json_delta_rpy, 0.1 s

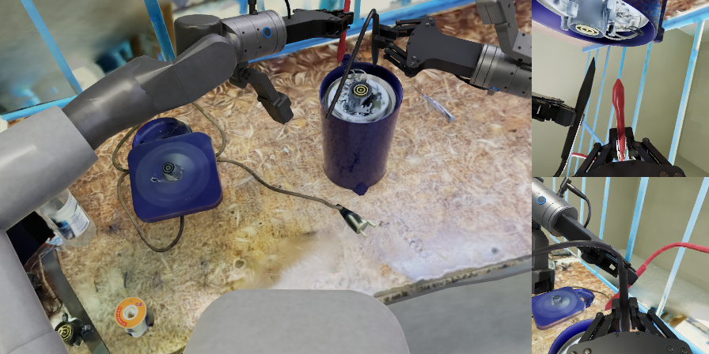R 589 -74 317, 33 94 4, 92 -34 21, 11. L 622 -22 325, 64 -68 -35, 63 73 -27, 10. Camera -4 -9 845, 54 13 -83, 9 -99 -9

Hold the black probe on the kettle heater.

{"right": {"grip": 0.00}, "left": {"position": {"x": -0.1, "y": 0.0, "z": -0.5}, "grip": 0.00}}
